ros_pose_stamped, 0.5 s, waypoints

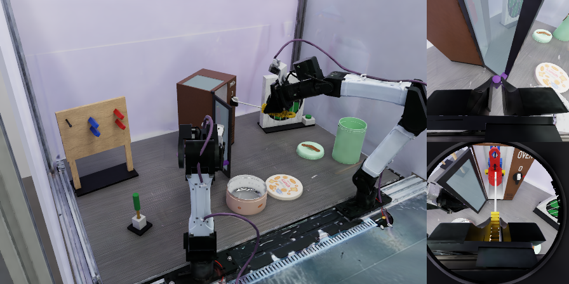R 330 -122 267, 77 47 -44, 52 -85 2, 19. L 342 66 110, 64 -74 -20, -75 -66 1, 16. Camera -624 606 853, 75 -40 -52, -47 -88 0
right_pose: {position: {x: 0.3300, y: -0.1223, z: 0.2667}, orientation: {x: -0.815, y: -0.236, z: -0.511, w: 0.138}}
right_gripper: {position: 0.0191}
left_pose: {position: {x: 0.3424, y: 0.0662, z: 0.1097}, orientation: {x: 0.707, y: -0.318, z: 0.574, w: 0.264}}
left_gripper: {position: 0.0161}

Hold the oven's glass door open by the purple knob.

right_pose: {position: {x: 0.3795, y: -0.0849, z: 0.2596}, orientation: {x: -0.815, y: -0.233, z: -0.510, w: 0.145}}
right_gripper: {position: 0.0000}
left_pose: {position: {x: 0.3416, y: 0.0657, z: 0.1078}, orientation: {x: 0.709, y: -0.319, z: 0.571, w: 0.264}}
left_gripper: {position: 0.0002}
